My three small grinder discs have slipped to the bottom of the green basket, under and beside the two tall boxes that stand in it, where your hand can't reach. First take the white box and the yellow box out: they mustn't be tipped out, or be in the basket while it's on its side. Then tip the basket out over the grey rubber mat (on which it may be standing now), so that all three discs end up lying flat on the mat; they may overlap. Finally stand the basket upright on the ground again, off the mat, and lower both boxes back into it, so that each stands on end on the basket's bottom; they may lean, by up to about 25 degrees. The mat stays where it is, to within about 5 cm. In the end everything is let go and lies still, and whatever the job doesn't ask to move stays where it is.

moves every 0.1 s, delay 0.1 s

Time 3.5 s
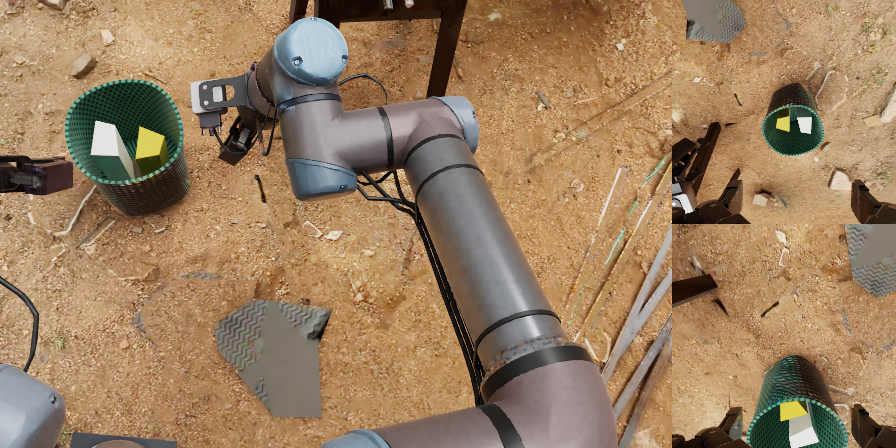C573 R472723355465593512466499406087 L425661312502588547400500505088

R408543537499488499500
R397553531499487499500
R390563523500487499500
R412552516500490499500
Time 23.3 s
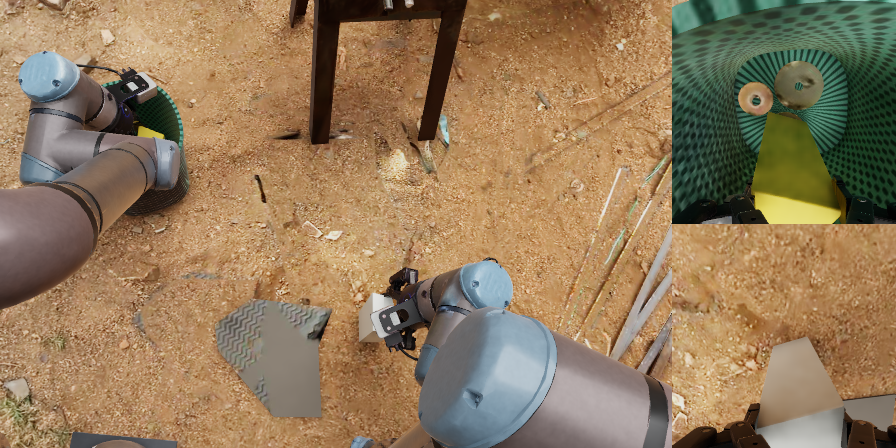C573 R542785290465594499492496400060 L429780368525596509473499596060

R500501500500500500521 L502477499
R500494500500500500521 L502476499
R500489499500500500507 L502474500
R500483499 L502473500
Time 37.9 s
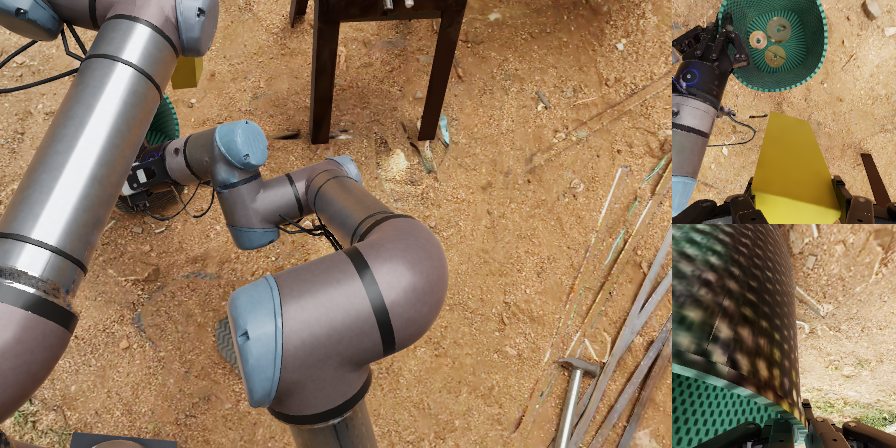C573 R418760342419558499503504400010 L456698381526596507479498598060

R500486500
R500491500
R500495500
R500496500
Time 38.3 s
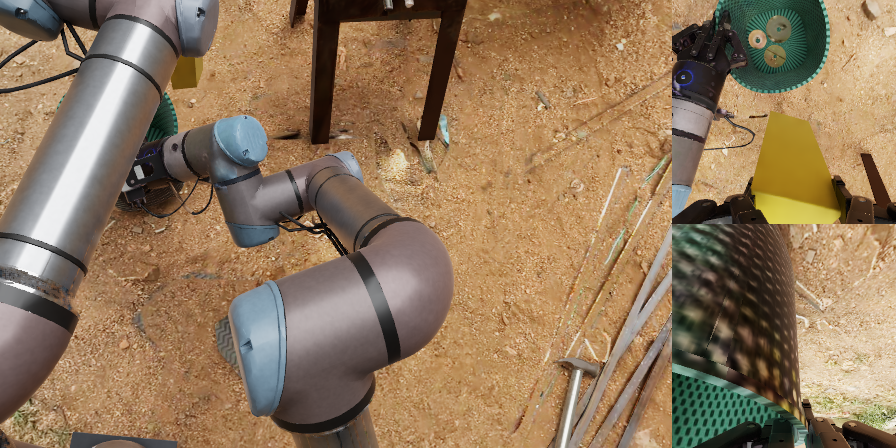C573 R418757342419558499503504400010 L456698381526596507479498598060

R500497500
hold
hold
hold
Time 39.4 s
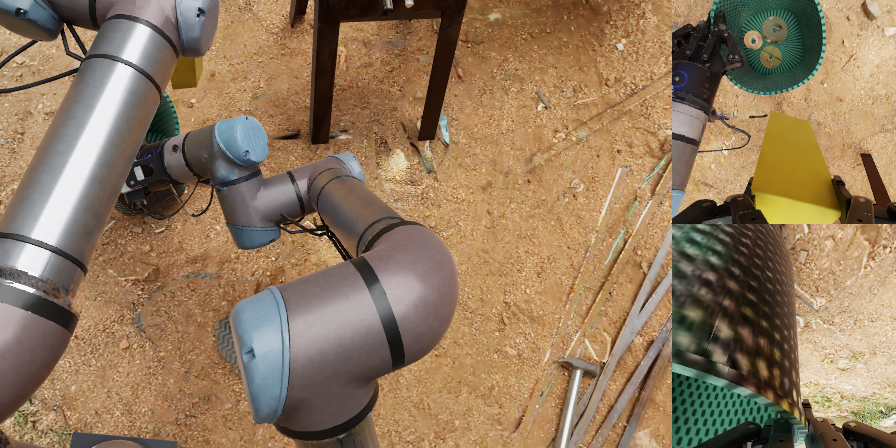C573 R419756340420559498502500400010 L456698381526596507479498598060

R515495483491504495490
R516494482490504495490
R516494482490504496490
R516494482490505496490
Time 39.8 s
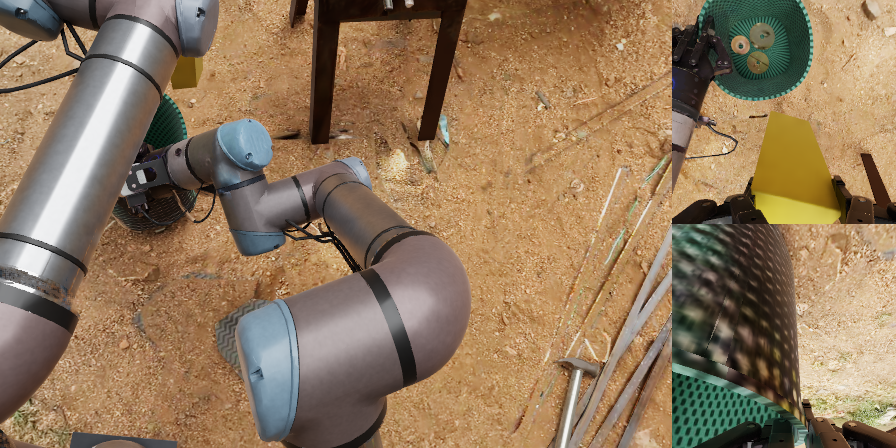C573 R423754335422562496499492400010 L456698381526596507479498598060

R516494482490505496490
R516495482490505496490
R516495482490504496490
R516495482490504496490
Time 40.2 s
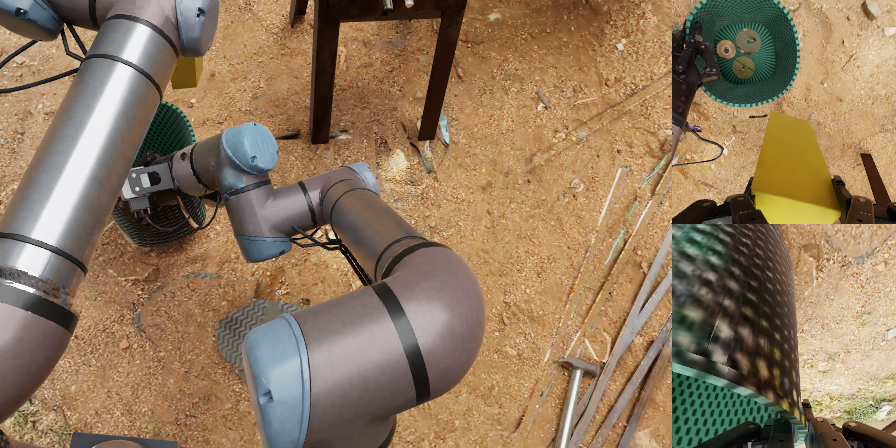C573 R426753331424564494495484401010 L456698381526596507479498598060

R516495481490504496490
R516495481490504496490
R516495481490504496490
R516495481490504496490
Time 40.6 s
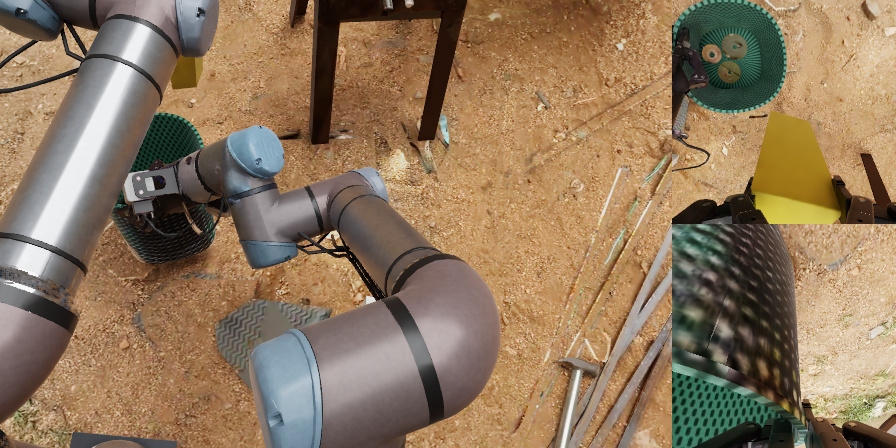C573 R430752326425566491491476403010 L456698381526596507479498598060

R516495482490504496490
R516495482490504496490
R516495482489504496490
R516495481489504496490
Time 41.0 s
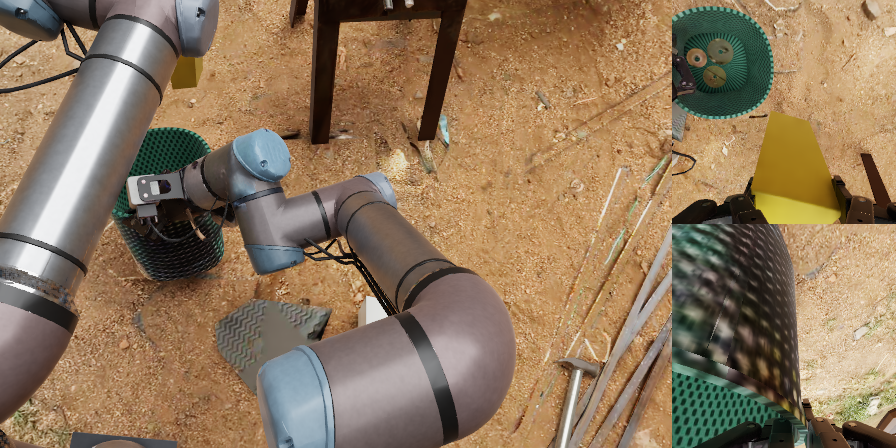C573 R433750321427567487487468406010 L456698381526596507479498598060

R516496481489504496490
R516496481489504497490
R516496481490504497490
R516496481489503497490
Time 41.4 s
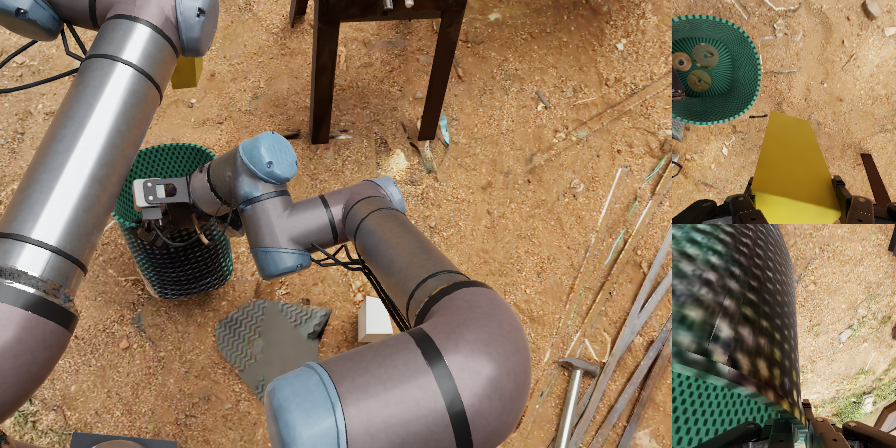C573 R436749317428568484484461409010 L456698381526596507479498598060

R516497481489503497490
R516497481489503497490
R516498481489503497490
R516498481489503497490
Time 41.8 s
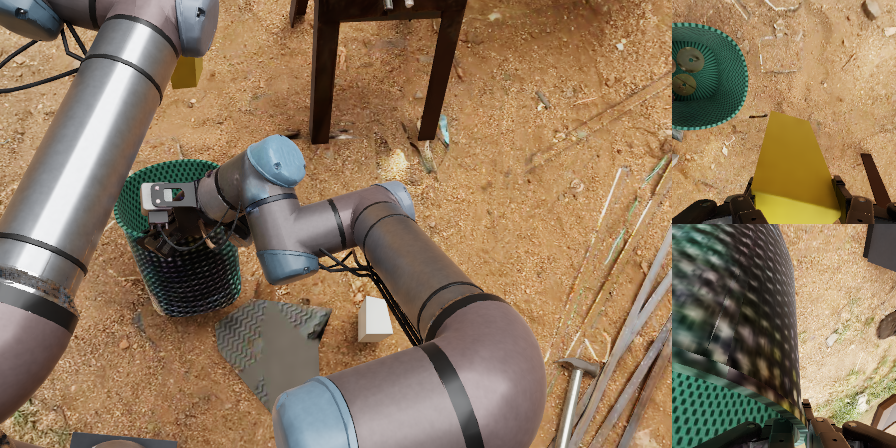C573 R440748312429568479480453414010 L456698381526596507479498598060

R516498481489504497490
R516498481489504497490
R516499481489503498490
R516499480489503498490
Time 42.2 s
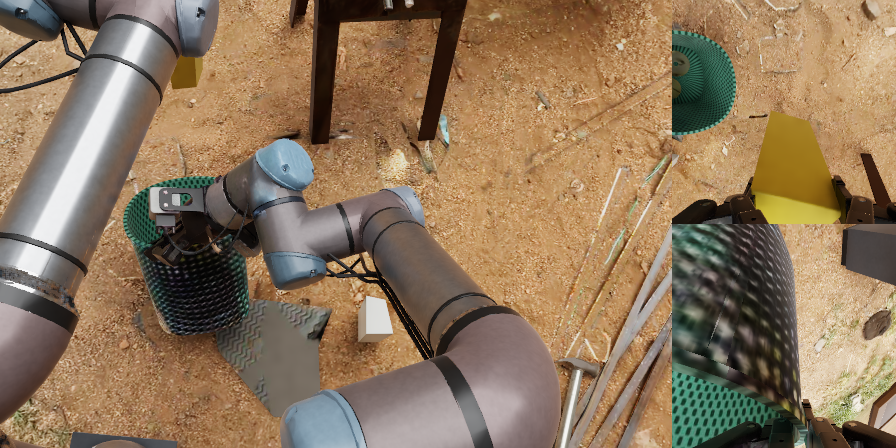C573 R444748307430567475477446419010 L456698381526596507479498598060

R516500480489503498490
R516500480489503498490
R515500481489503498490
R515500481489503498490
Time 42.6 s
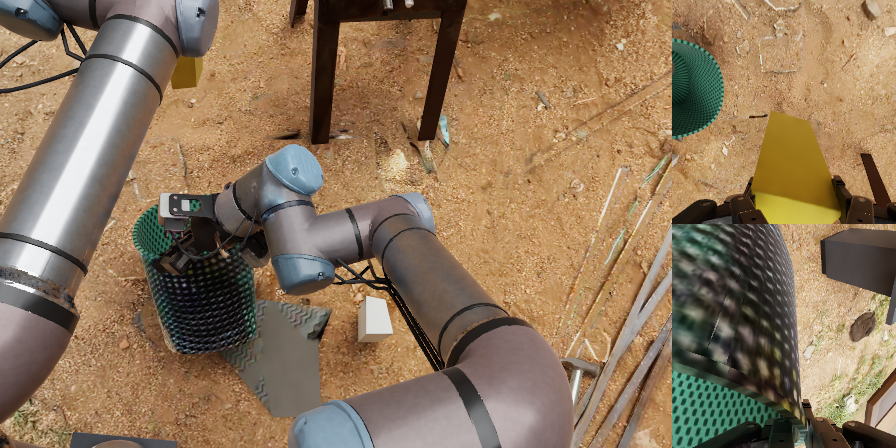C573 R447748303431566471475440424010 L456698381526596507479498598060

R515501481489503498490
R516501481489503498490
R516502481489503498490
R516502480489503498490
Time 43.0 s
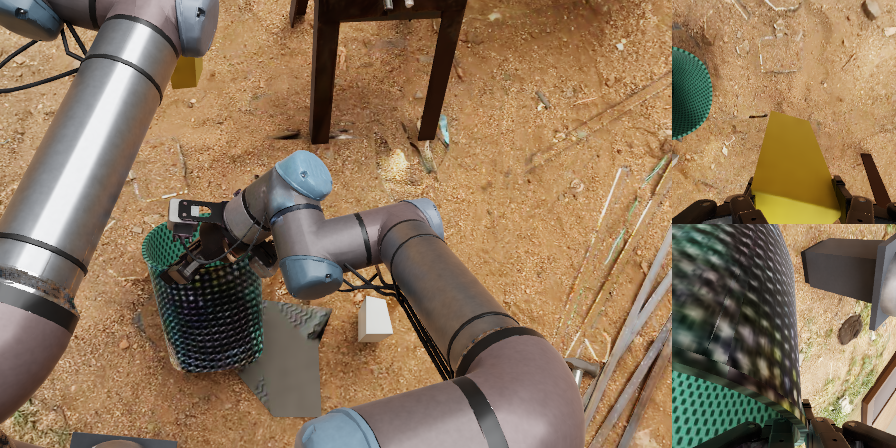C573 R451748298431564466472433431010 L456698381526596507479498598060

R516502481489502498490
R515503481489502498490
R515504481489502498490
R515504481489502498490
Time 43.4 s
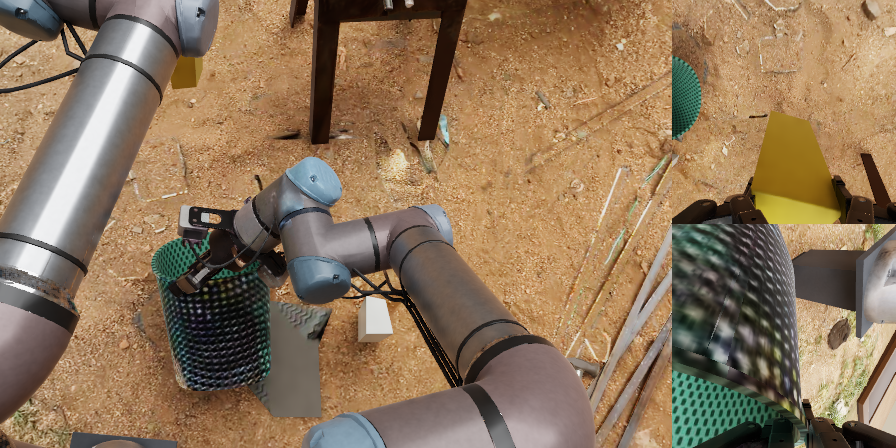C573 R455749293431562462469428438010 L456698381526596507479498598060

R515505481489502498490
R516505481489502498490
R515505481489502499490
R515505481489502499490
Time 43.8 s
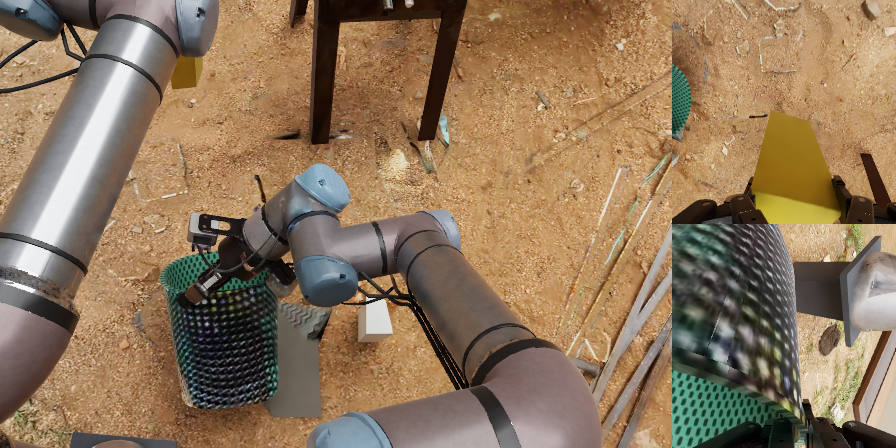C573 R458750289432560458468424444010 L456698381526596507479498598060

R515506481489502499490
R515506481489502499490
R515507481489502499490
R515507481489502499490
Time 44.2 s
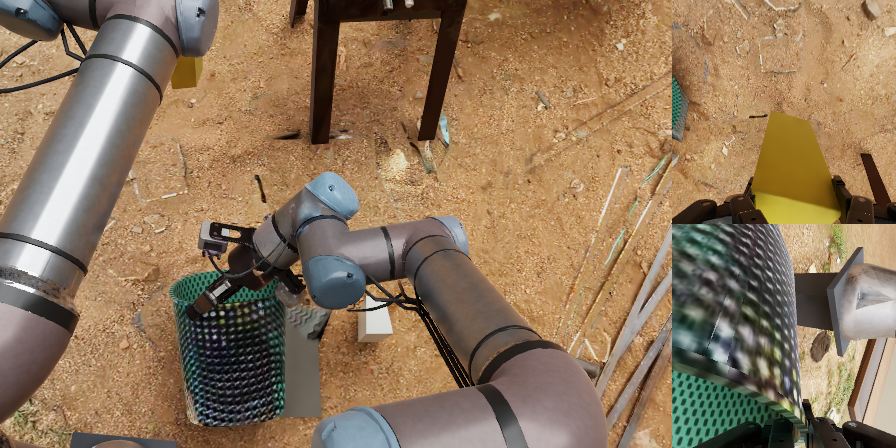C573 R461751283431556453466419453010 L456698381526596507479498598060

R515508482489502499490
R515509482489502499490
R514510482489501499490
R514511482490501499490
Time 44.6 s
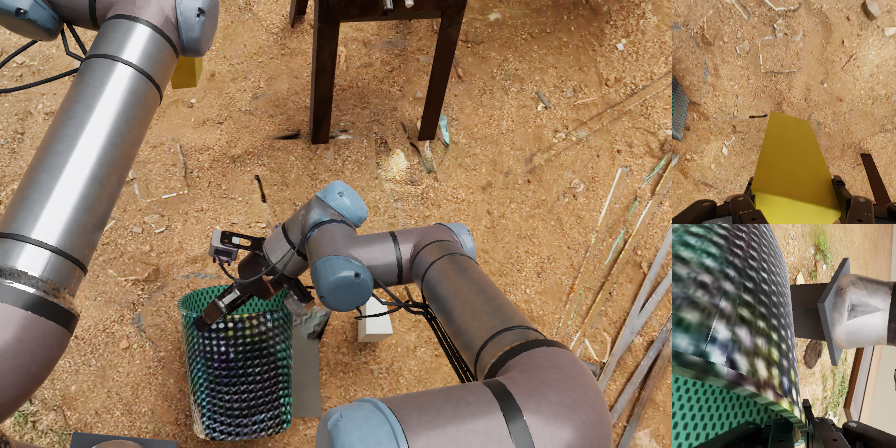C573 R464753280431552450465415459010 L456698381526596507479498598060

R514511482490501499490
R515512482490501499490
R515512482489501499490
R514511482489501499490
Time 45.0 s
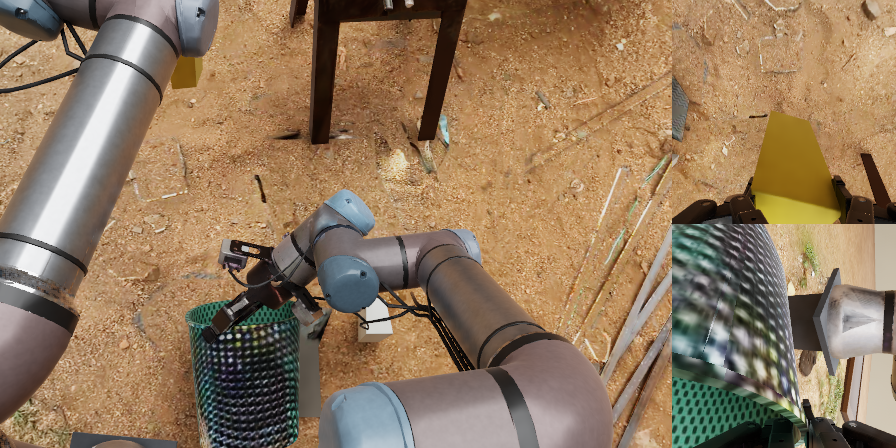C573 R468755275431548446465412467010 L456698381526596507479498598060

R514512482489501499490
R514512482490501499490
R513512483490501499490
R513512484491501499490
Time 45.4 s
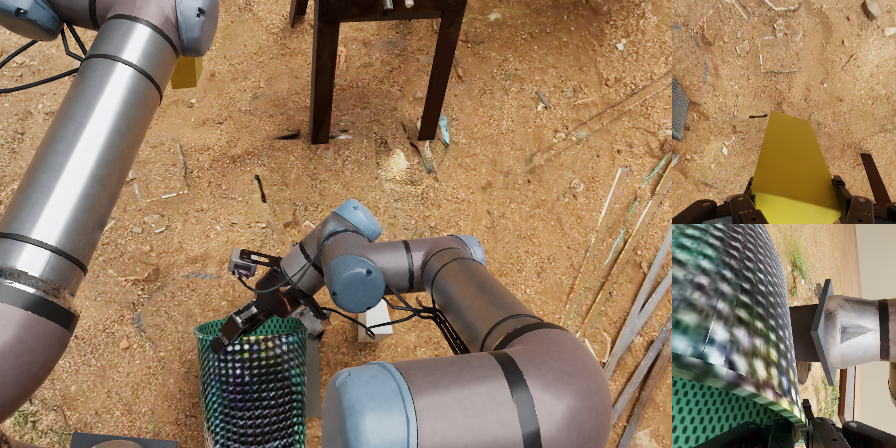C573 R471757271431544443464410474010 L456698381526596507479498598060

R512512485491500499490
R511511486492500499490
R510510487493500499490
R509509488493500500490
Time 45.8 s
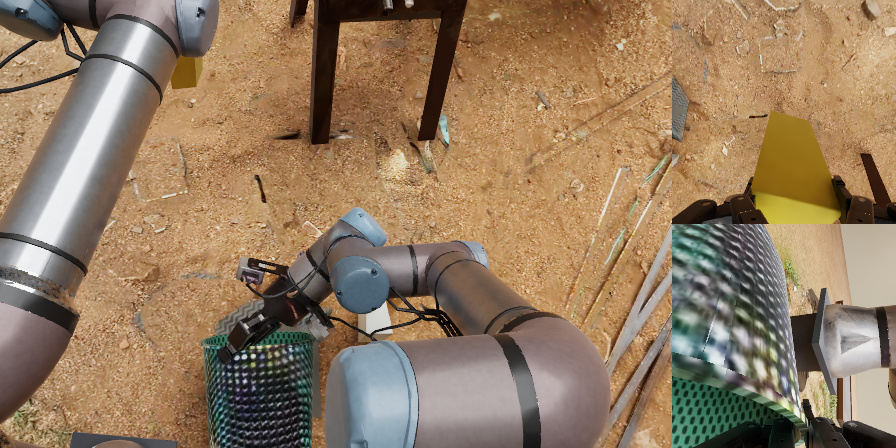C573 R474760267431540440463409481010 L456698381526596507479498598060

R508508489494500500490
R507507491494501500490
R507507492495501500490
R506506493495501499490
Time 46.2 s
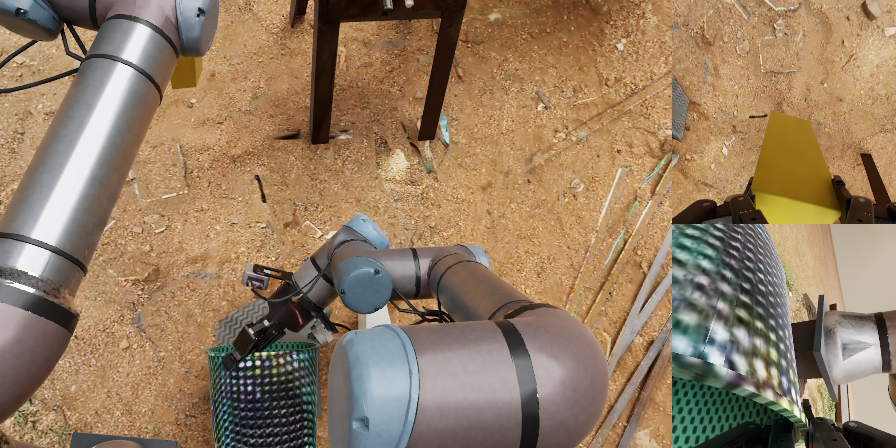C573 R475762265431538439463408485010 L456698381526596507479498598060

R506506493496500499490
R505505493496500499490
R505505494496500500490
R504504494497500500490
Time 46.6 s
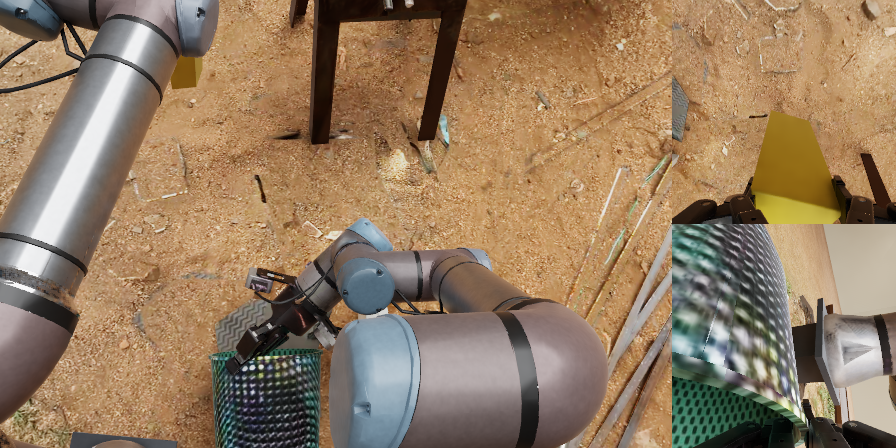C573 R476763263431536438463408488010 L456698381526596507479498598060

R504504495497500500490
R503504495
R503504496
R503503496497500500490
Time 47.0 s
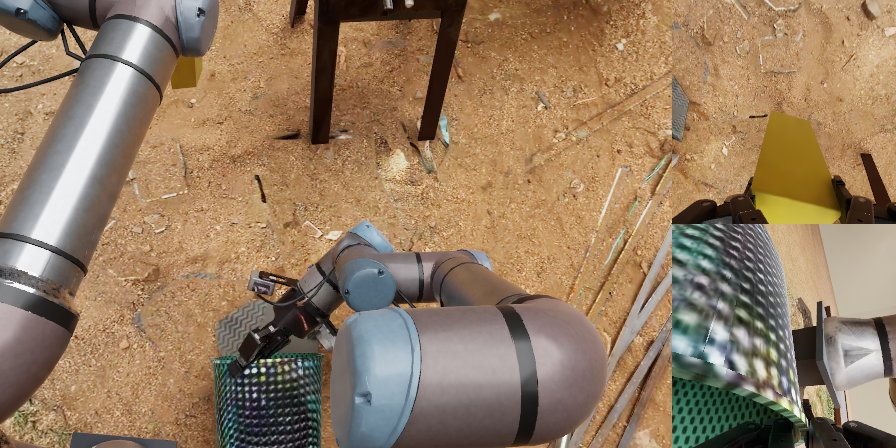C573 R477764262431535437463408489010 L456698381526596507479498598060

R503503496
R503503497
R503503497
R503503497497500500490
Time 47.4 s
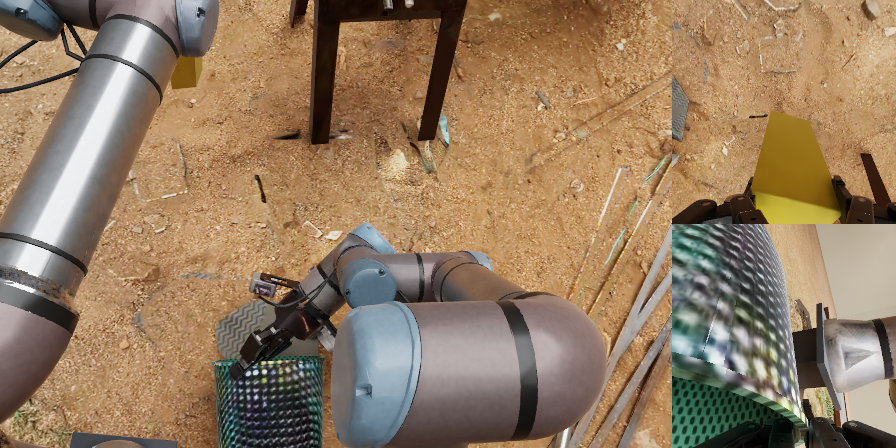C573 R478764261431534437463407491010 L456698381526596507479498598060

R503503496
R503503496
R503503496
R503503497498500499490
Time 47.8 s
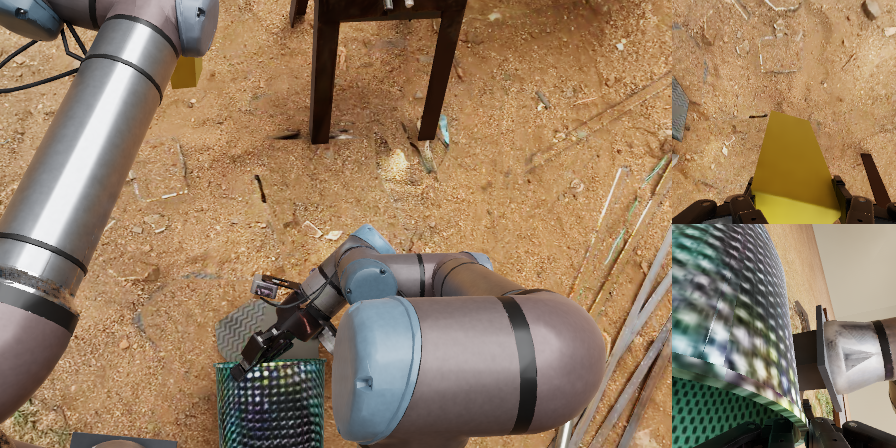C573 R478765261431533436463407492010 L456698381526596507479498598060

R502503497
R502502498
R501502499
hold
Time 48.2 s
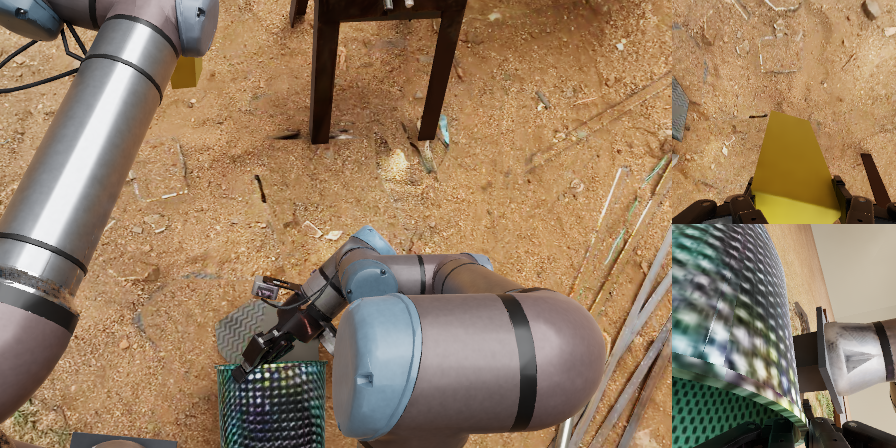C573 R479765260431533436463407493010 L456698381526596507479498598060

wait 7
R500500503498500500490
R500501505497500500490
R499501508495500500490
R499502509494500500490
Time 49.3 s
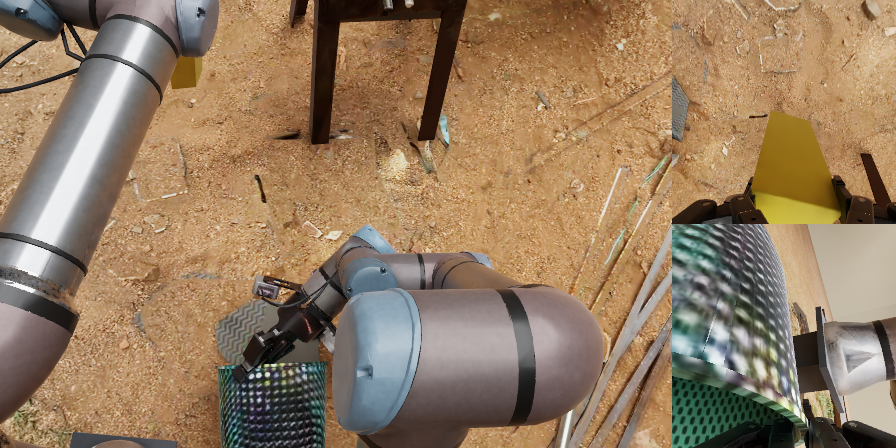C573 R479766261431532435462407495010 L456698381526596507479498598060

R499502511494500500490
R499502511493500500490
R499502512493500500490
R499502512493500500490
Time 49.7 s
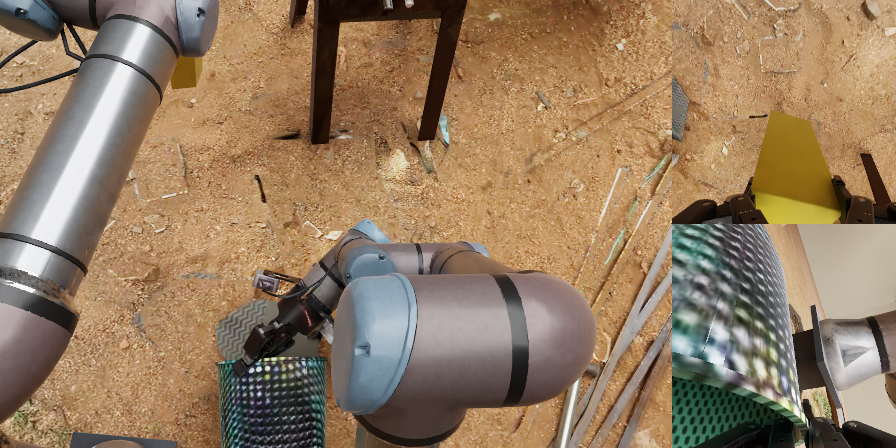C573 R479766263431528434462407499010 L456698381526596507479498598060

R499502512493500500490
R499501512494500500490
R499501512494500500490
R499501512494500500490
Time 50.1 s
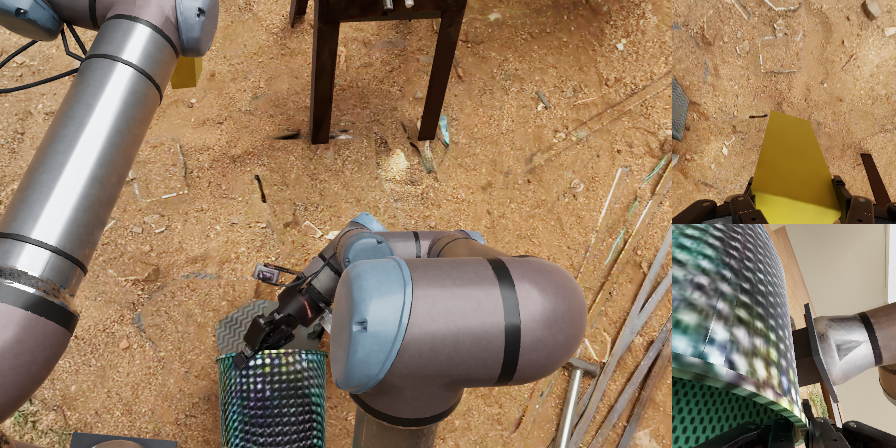C573 R479767266431525432463407505010 L456698381526596507479498598060

R499501513493500500490
R499501513493500500490
R499501513493500500490
R499501513493500500490
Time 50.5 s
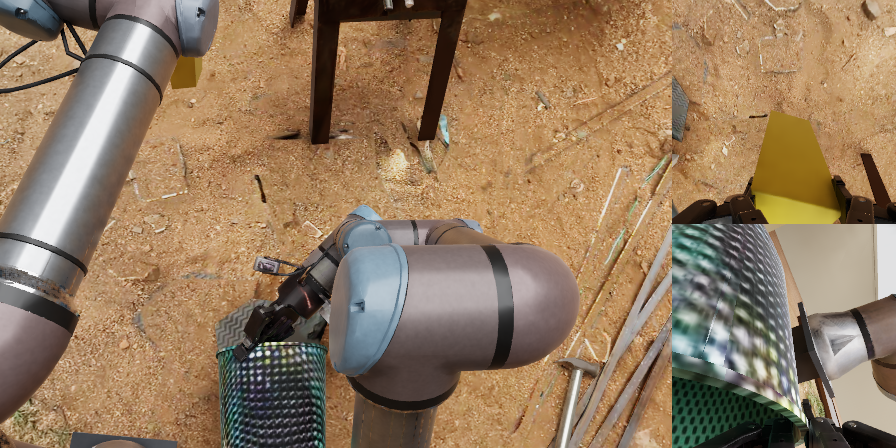C573 R479767269431521431463408510010 L456698381526596507479498598060

R499501513493500499490
R499501512493500499490
R499502515492500499490
R499503518491500498490
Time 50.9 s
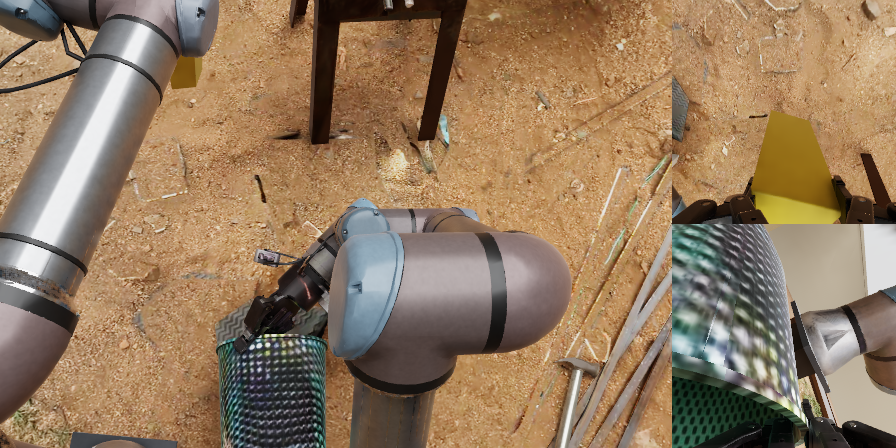C573 R479768273431517430462409516010 L456698381526596507479498598060

R498504520489500498490
R498504517491500498490
R497505517491500497490
R497506517490499497490
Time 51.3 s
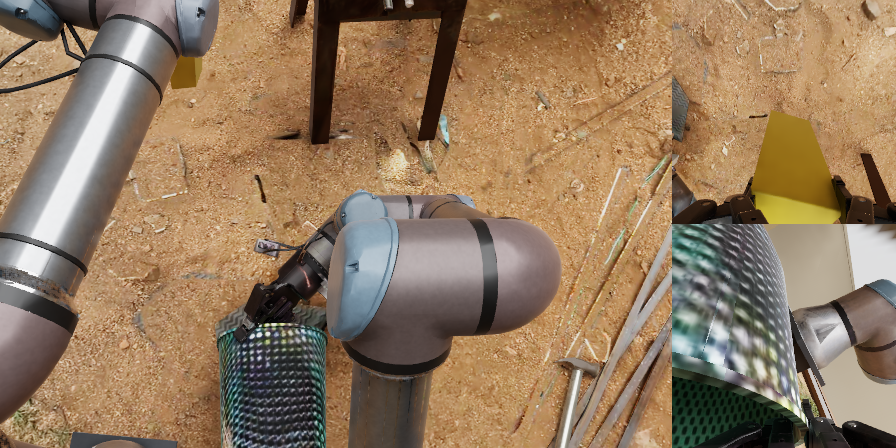C573 R478769277431512429461411523010 L456698381526596507479498598060

R496507519490499496490
R495507520489499495490
R495507520489498495490
R495509520488498494490
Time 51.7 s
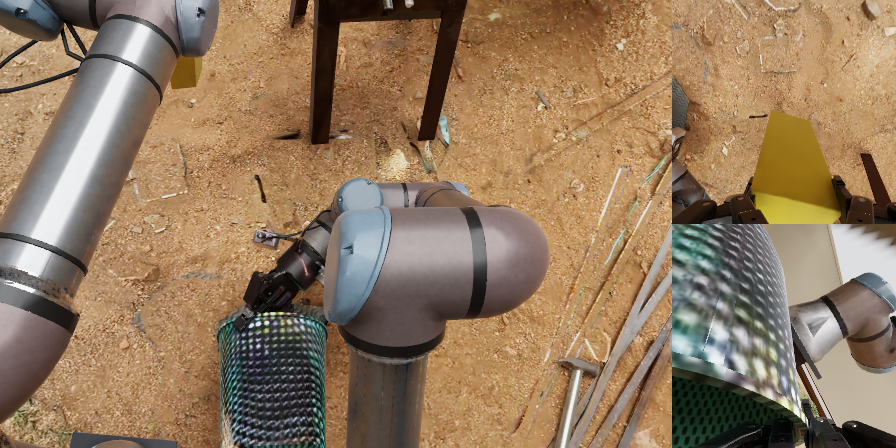C573 R478770282432508427458414530010 L456698381526596507479498598060

R494510520488498494490
R494511519488498494490
R494512519488497494490
R494512519488497494490
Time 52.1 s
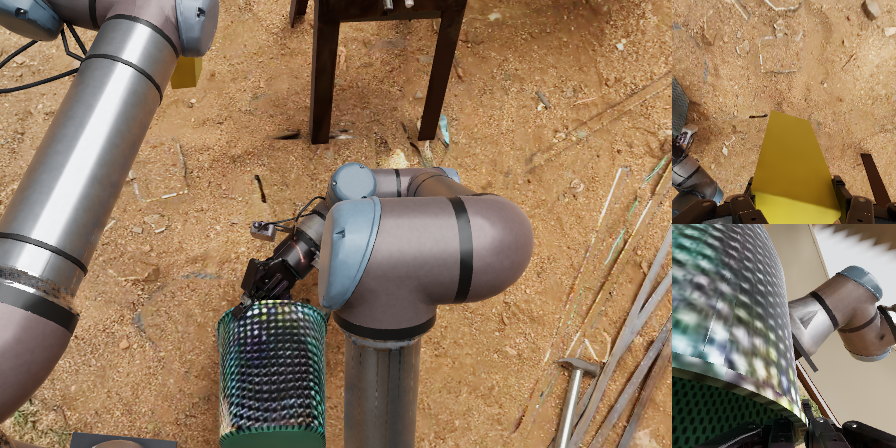C573 R477772286433504426454419536010 L456698381526596507479498598060

R494513518488497494490
R494513518488497494490
R494514518487497493490
R494514517487497493490
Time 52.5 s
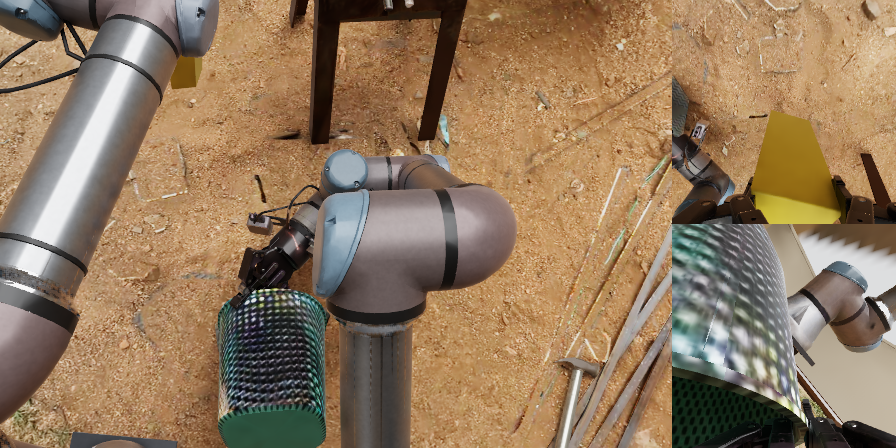C573 R475775291435500424450425543010 L456698381526596507479498598060

R494514517487496493490
R494515516487496493490
R494515516486495493490
R494515516486495494490
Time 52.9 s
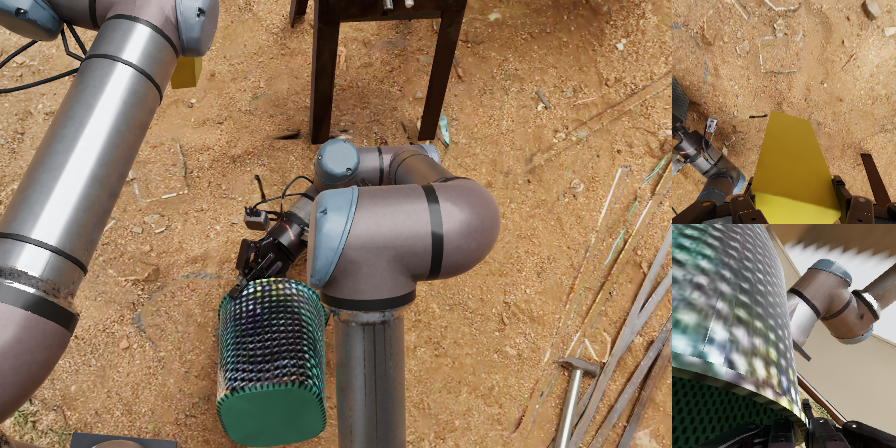C573 R474779295437495423444433549010 L456698381526596507479498598060

R494515516486495493490
R494516515485495493490
R495513512488496495490
R496511509490496496490
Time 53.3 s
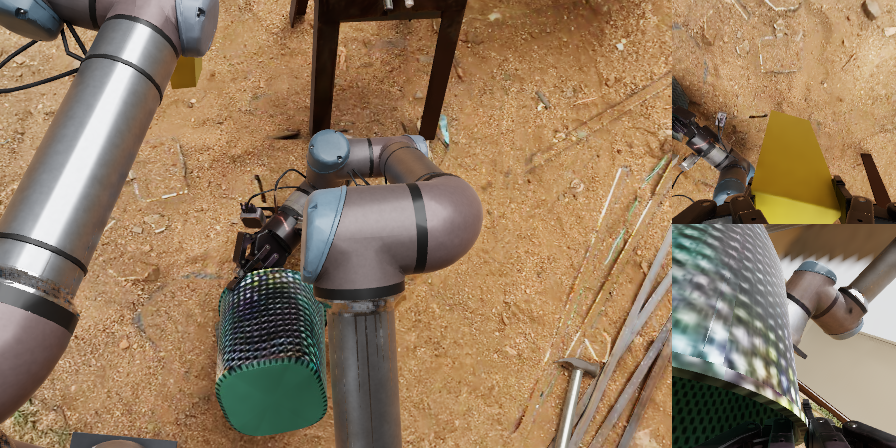C573 R473783300440489421439443555010 L456698381526596507479498598060

R497509507492497497490
R497507506493497497490
R498507505493498497490
R498506505494498498490
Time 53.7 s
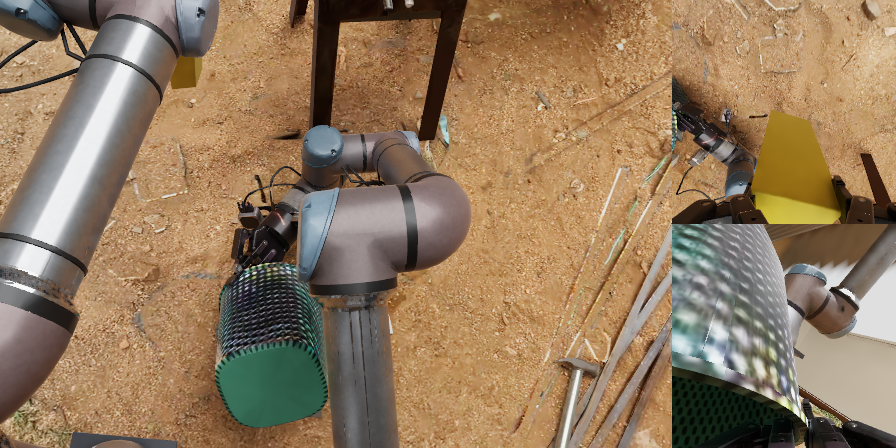C573 R472785302441485420436449557010 L456698381526596507479498598060

R498505504494499498490
R499505504495499499490
R499504503495499499490
R499503503496499500490
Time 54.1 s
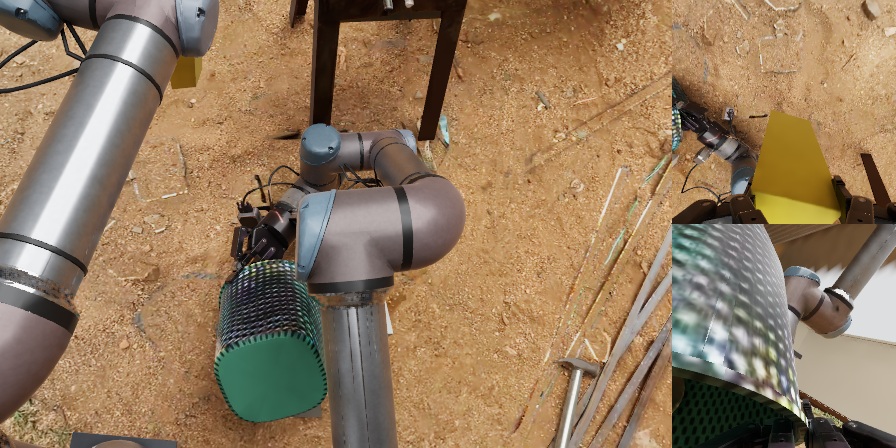C573 R472787303442482421435452559010 L456698381526596507479498598060

R499503502496499500490
R499502501496500500490
R499502500496500500490
R499501499496500500490
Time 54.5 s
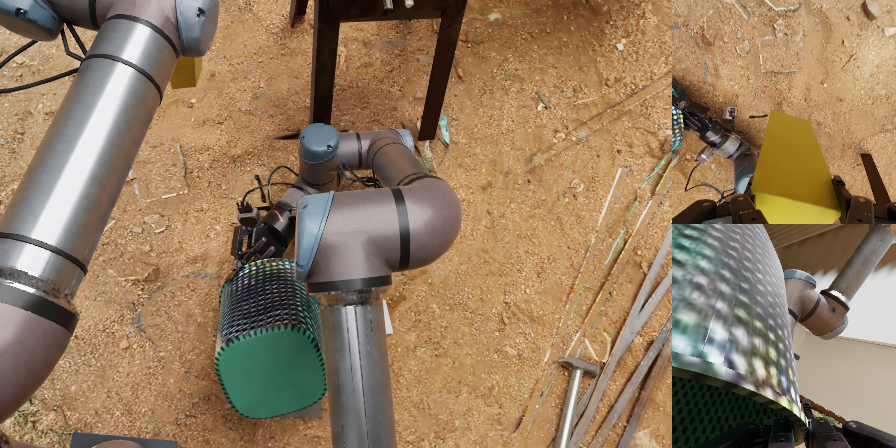C573 R472787304442480421435454560010 L456698381526596507479498598060

R499500498496500500490
R500498495495500500490
R500495491495500500490
R500494488495500499490
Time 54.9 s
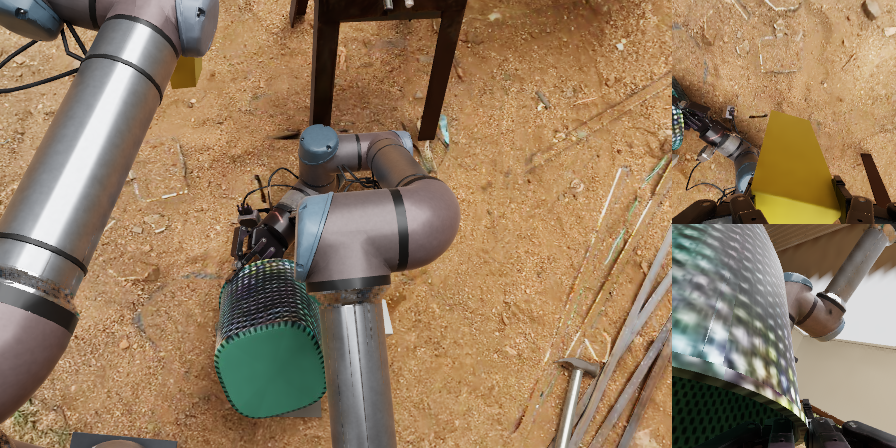C573 R472787303442477422435456562010 L456698381526596507479498598060

R500493487495500499490
R500492487495500499490
R500491488496500500490
R500491489496500500490
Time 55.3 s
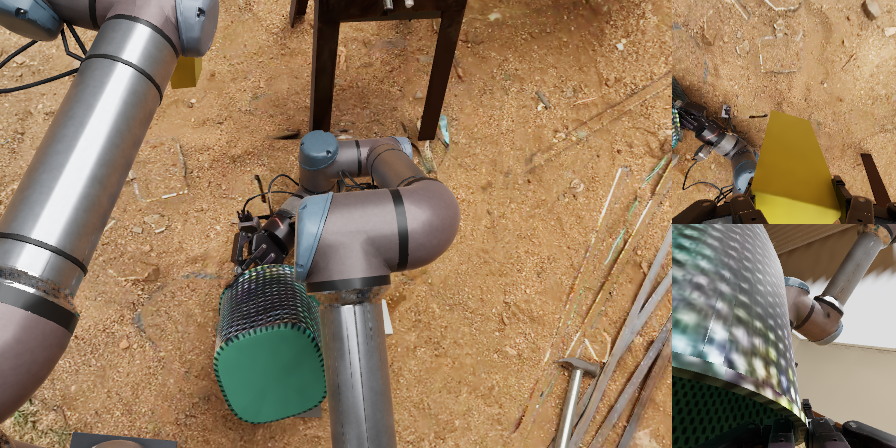C573 R472786300442474423434459564010 L456698381526596507479498598060

R499492490497500500490
R499493491497500500490
R499493492
R499494493497500500490
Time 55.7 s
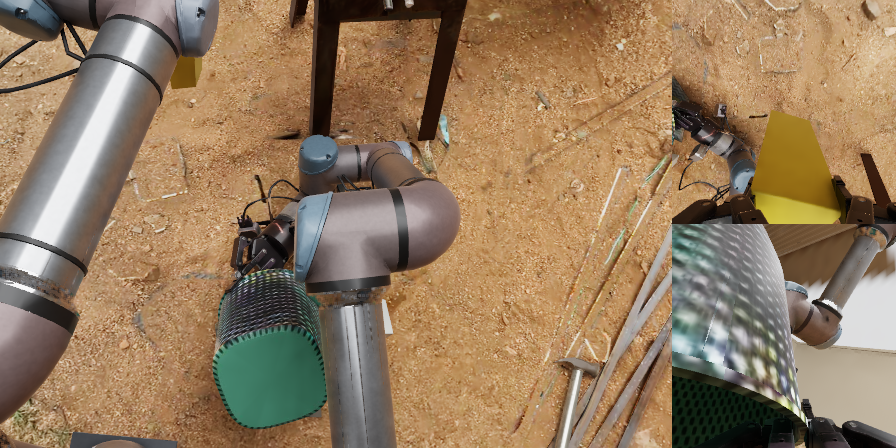C573 R472785298442472424434461565010 L456698381526596507479498598060

R500494494
R500494494
R500495495
R499495495498500500490
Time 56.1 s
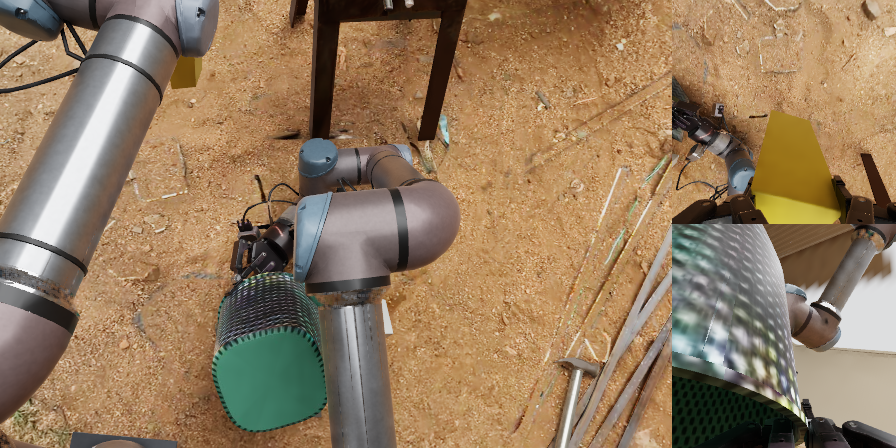C573 R472784296442470424434462565010 L456698381526596507479498598060

R499495496
R499496496
R499496496
R499496496
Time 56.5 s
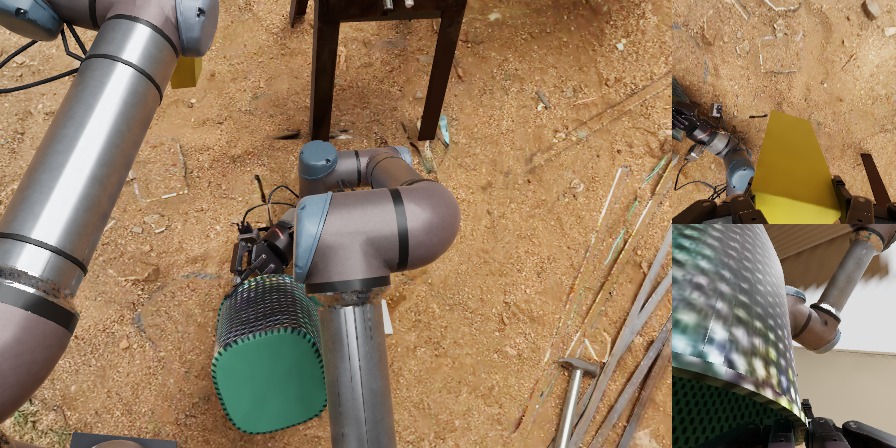C573 R472783296442469425434463566010 L456698381526596507479498598060

R499496496499500500490
R499496496
R500496496
R500496496499500500490
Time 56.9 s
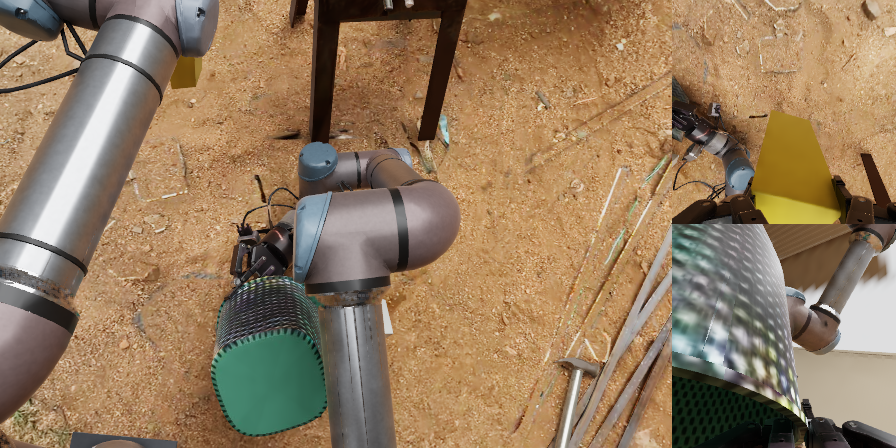C573 R472783295442468425434464566010 L456698381526596507479498598060

R500496496
R499496497
R499497498
R499497499
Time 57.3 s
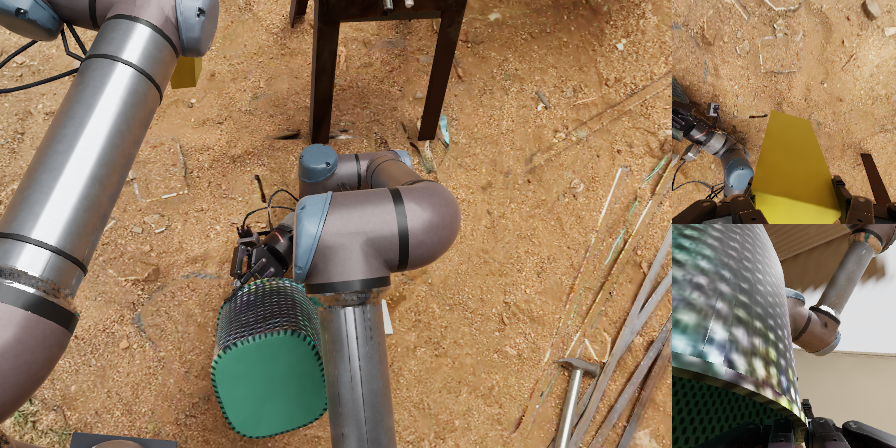C573 R472782294442468425434464567010 L456698381526596507479498598060

R499498499
R499498499
R499498500
hold
hold
